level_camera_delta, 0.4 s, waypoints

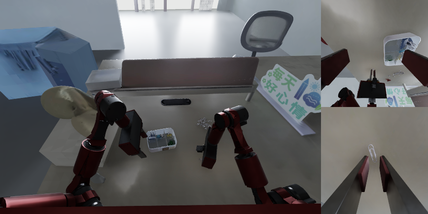R 211 703 348, 0 100 0, 32 0 95, 18. L -80 589 355, 34 94 0, -1 0 100, 92. Base. Head 0 45. Camera 717, -1 71 71, 100 1 0

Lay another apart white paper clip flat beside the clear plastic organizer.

R502493498499500499499 L500500500500500500499 B500500500
